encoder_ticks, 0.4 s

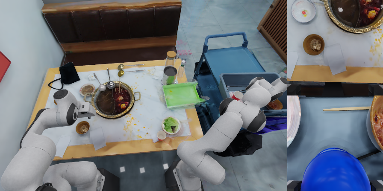R joints -46 53 -17 -68 17 119 -31, 410 -971 187, 1 1 -100, 19 -98 -1, 76. L joints 0 -38 0 -159 -1 121 44, 327 329 356, 0 -2 -100, 2 -100 2, 78. Camera -124 -48 1258, 54 -3 -84, -8 -100 -2
1520,2656,1857,1271,2237,3406,1695,76,2047,1611,2050,233,2038,3424,2551,78

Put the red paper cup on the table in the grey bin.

1526,2607,1852,1264,2225,3367,1701,78,2047,1611,2050,233,2038,3424,2551,78
